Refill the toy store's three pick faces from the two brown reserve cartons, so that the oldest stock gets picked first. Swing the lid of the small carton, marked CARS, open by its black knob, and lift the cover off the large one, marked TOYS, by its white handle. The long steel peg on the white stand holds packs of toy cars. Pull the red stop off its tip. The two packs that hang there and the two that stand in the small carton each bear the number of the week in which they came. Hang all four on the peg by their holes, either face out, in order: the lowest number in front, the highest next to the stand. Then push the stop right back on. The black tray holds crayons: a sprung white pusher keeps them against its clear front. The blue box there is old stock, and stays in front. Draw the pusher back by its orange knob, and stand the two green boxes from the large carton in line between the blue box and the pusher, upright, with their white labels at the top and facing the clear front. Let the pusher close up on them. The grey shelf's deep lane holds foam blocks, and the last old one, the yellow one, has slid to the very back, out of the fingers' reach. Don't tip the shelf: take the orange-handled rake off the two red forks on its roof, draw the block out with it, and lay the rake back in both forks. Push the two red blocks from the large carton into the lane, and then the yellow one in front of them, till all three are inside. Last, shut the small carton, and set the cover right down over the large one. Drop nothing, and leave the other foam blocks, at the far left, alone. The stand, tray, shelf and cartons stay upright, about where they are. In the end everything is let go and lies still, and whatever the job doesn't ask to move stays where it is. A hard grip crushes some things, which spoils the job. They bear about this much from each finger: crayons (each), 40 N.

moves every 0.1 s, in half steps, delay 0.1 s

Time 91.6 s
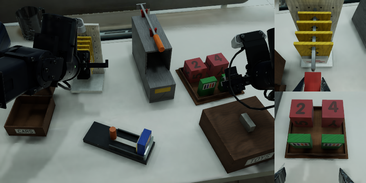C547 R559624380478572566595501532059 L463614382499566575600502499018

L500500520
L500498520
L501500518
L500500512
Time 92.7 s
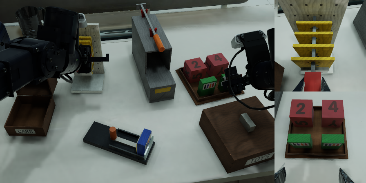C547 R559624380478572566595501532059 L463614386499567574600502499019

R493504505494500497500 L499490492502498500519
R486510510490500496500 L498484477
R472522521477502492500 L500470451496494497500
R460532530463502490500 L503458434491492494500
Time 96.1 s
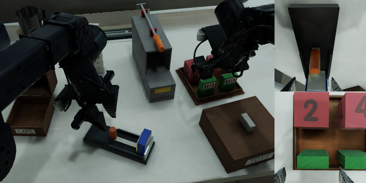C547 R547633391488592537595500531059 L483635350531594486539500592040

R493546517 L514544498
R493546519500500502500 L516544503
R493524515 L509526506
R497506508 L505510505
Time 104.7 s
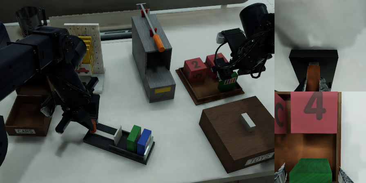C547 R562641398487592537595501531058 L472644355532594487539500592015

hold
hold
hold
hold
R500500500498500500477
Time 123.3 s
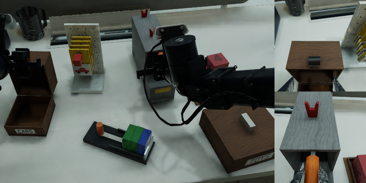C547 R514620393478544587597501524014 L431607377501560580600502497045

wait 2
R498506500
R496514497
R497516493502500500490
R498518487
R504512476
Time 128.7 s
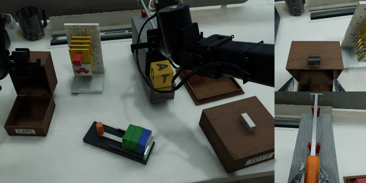C547 R511608403479544587597501523015 L431607377501559580600502497045

R496498501
hold
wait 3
R500508500
R502516502
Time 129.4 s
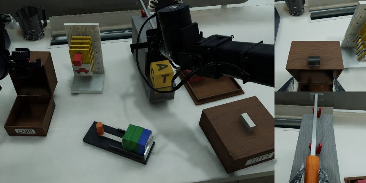C547 R510608403478544587597501524015 L431607377501559580600502497045

R502522500
R502528500
R502518500
R502508498
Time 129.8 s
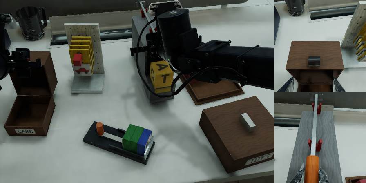C547 R510611403478543587597501524015 L431607377501559580600502497045

R500504498
R500504498
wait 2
R502502498500500498540
R502502498500500498540
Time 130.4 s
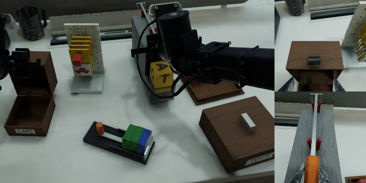C547 R510612403478544587597501524018 L431607377501559580600502497045

R505498481500500500540
R509494463500500500521
R515496436490500498507
R518502418480500497500
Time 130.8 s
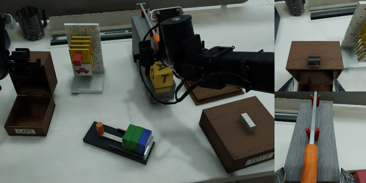C547 R512613398478545586597500524063 L431607377501559580600502497045

R520528420457500490500
R520550432440500485500
R515550448446500486500
R513540460461500489500
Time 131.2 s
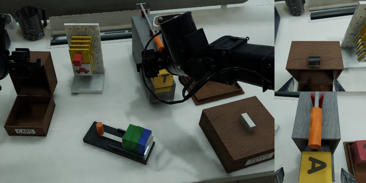C547 R514616386480565573597501525063 L431607377501559580600502497045

R508528477479500492500
R506512489490500496500
R503504496
R502504498
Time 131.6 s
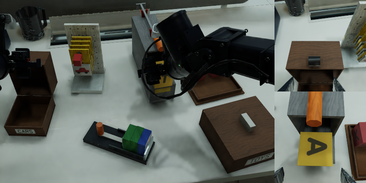C547 R515620382482574565597501526063 L431607377501559580600502497045

R502504498
R502504498
hold
hold
hold
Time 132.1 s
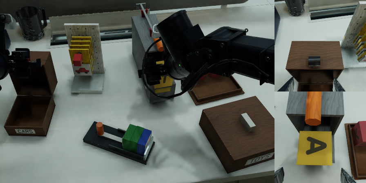C547 R515620382483575564597501526063 L431607377501559580600502497045

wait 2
R499510506
R496520513
R494534523500502500500
R491540529
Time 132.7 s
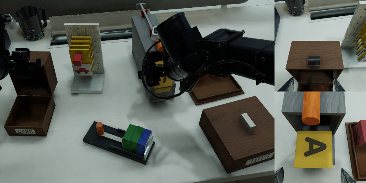C547 R515623383483576563597500525063 L431607377501559580600502497045

R493534529502502502500
R494526525
R495510515
R495500507
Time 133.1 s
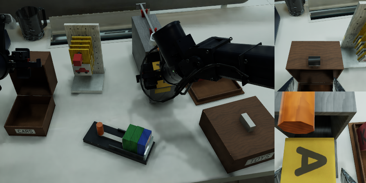C547 R515630388484576563597501523063 L431607377501559580600502497045

R496496501
R498496502
R498496502
hold
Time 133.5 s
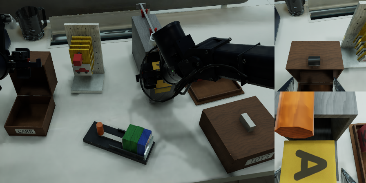C547 R514630388484576563597501523063 L431607377501559580600502497045

R498498502502500500472
R500498502502500500472
R498490498500500500484
R495482493498500500494
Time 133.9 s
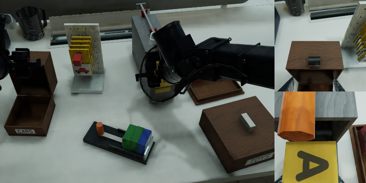C547 R514630388483575564597502523042 L431607377501559580600502497045

R472484475498500500494
R447492456500500500494
R425498440498500500504
R420500437
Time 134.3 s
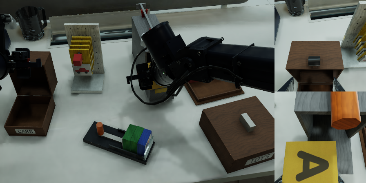C547 R507628383482575563597502525042 L431607377501559580600502497045

R447522456
R472542475
R497570495
R504590503
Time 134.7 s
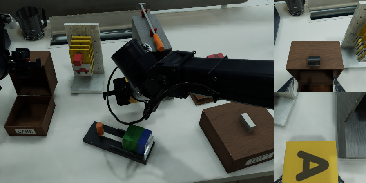C547 R496632375482576562597502525042 L431607377501559580600502497045

R501576504
R499548506
R499516506
R501504504
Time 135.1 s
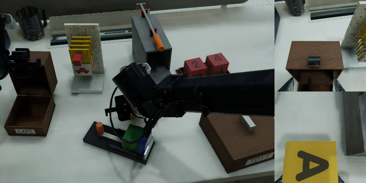C547 R496645375483576562597501525042 L431607377501559580600502497045

R504502501
R504502501
R504502501
R506502501
R504502501
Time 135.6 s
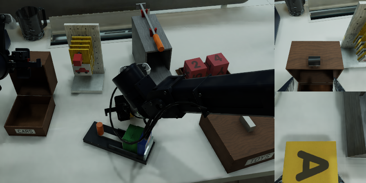C547 R496645375483576563597502525042 L431607377501559580600502497045

hold
hold
hold
hold
R500502500500500498523
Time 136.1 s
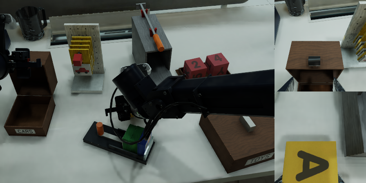C547 R497645375483576563597501524042 L431607377501559580600502497045

R500502500500500498523
R502484500500500500514
R500466500
R504430501
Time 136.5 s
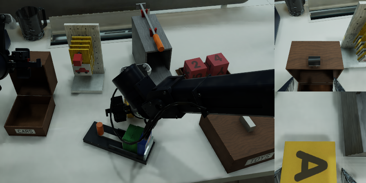C547 R497645375484576563597500524063 L431607377501559580600502497045

R506400503
R526408513502496500500
R547434520
R583468539498494498500
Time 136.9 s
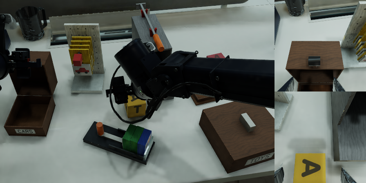C547 R500629378484575564597501523063 L431607377501559580600502497045

R602484552498492500500
R615488565502490500500
R614490567504488501500
R608490566504486501500
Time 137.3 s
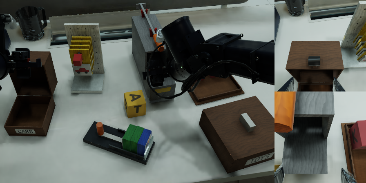C547 R521627389484576563597501524063 L431607377501559580600502497045

R605492563504486501500
R577510546502488500500
R549526533502490500500
R516540515502490502500
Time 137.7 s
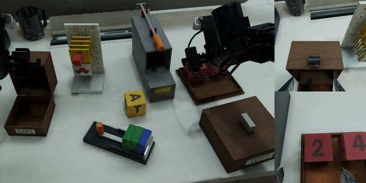C547 R542628400482575564596500526063 L431607377501559580600502497045

R499544504500492502500
R491522503502494502500
R491504503
R492496501
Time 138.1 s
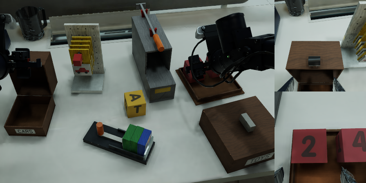C547 R544634402481575563596500529063 L431607377501559580600502497045

R492498499
R492498499
R492498499
R494498499
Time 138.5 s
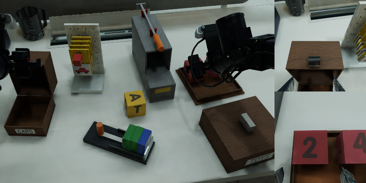C547 R543634402480575563596500529063 L431607377501559580600502497045

hold
hold
hold
R497510508
R494522513
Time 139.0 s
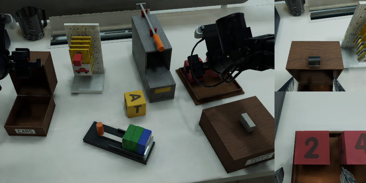C547 R543634402479575563595501530063 L431607377501559580600502497045

R490536523
R489542529
R489536527
R490528523
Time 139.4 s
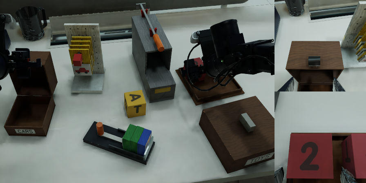C547 R542642405480575563595501530063 L431607377501559580600502497045

R491512515
R495502507
R497498504
R499498504
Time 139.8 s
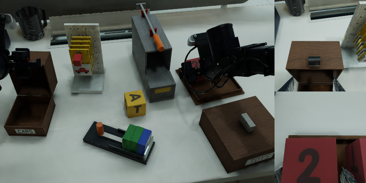C547 R541644407479575563595501531063 L431607377501559580600502497045

hold
hold
hold
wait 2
R500500500500500500472
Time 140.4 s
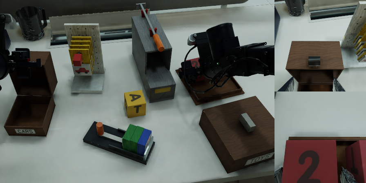C547 R541644407479575563595501531063 L431607377501559580600502497045

R500500500500500500472
R500484500500500500484
R500466500500500500494
R495448485500500500494
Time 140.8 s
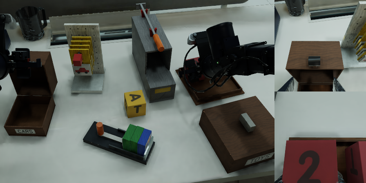C547 R541643408479575563595501531042 L431607377501559580600502497045

R491432472500502500494
R477428443500504500504
R471434422500506502500
R453458423498508502500
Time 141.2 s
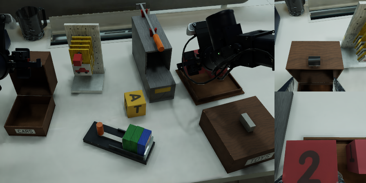C547 R537631401479574564595501530042 L431607377501559580600502497045

R440476437498508500500
R421500452496510499500
R407512461496510499500
R427512479500508500500
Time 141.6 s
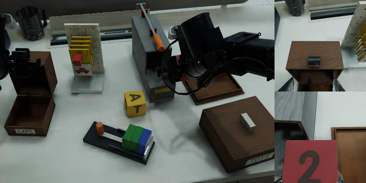C547 R523627390481575564596501528042 L431607377501559580600502497045

R456512486498508500500
R488502498500508500500
R502498500500506500500
R504498501
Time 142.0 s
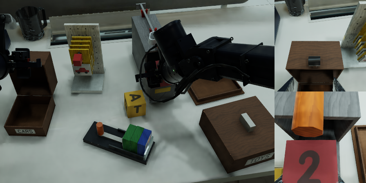C547 R514629387482575564597501526042 L431607377501559580600502497045

hold
hold
R504502499
hold
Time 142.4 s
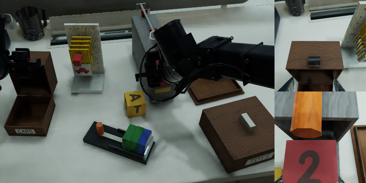C547 R514628388482575564597502525042 L431607377501559580600502497045

hold
hold
hold
R497504516500502498500
R494506532
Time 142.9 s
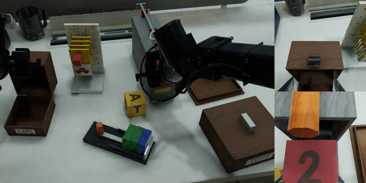C547 R514629388483575564597501524042 L431607377501559580600502497045

R492504543
R492502545
R495500530
R496500510
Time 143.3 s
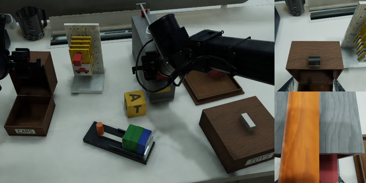C547 R512630395485575564597501523042 L431607377501559580600502497045

hold
hold
hold
R498498502502498500523
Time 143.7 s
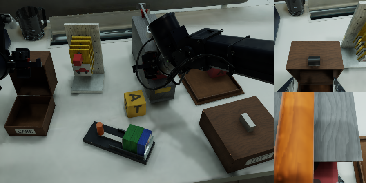C547 R513630396485575564597500523042 L431607377501559580600502497045

R498500500502498500523
R502494486502500500514
R507490471
R512482453500500502500
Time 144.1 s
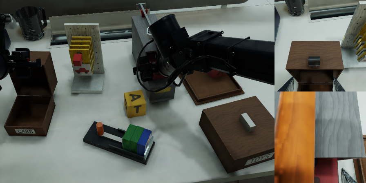C547 R513631394485576564597500524064 L431607377501559580600502497045

R518474444
R538480470502500502500
R551486501504498501500
R582492533
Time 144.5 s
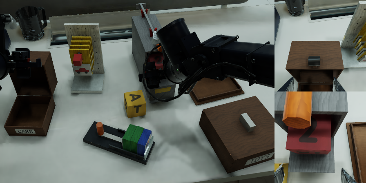C547 R517627386483576563597501525064 L431607377501559580600502497045

R603492550502494500500
R616488559502492500500
R618490559504490499500
R612494556504488499500
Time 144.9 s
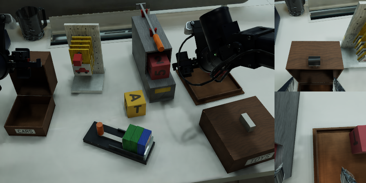C547 R538627396483576563597501526064 L431607377501559580600502497045

R606494555504488499500
R578512544502490500500
R554534530500492500500
R520542514500492500500
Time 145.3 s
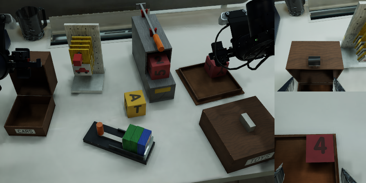C547 R559628406481575563596500529064 L431607377501559580600502497045

R501538504
R496522501
R496508501
R496500501
